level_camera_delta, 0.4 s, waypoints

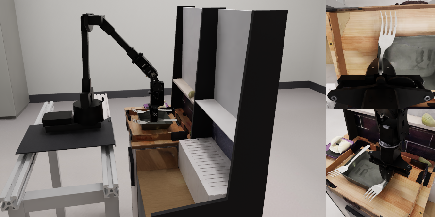R -36 401 1039, 0 100 -1, -17 1 99, 7. Camera 451, 0 33 94, 100 0 0

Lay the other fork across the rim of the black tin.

R499501500500500500513
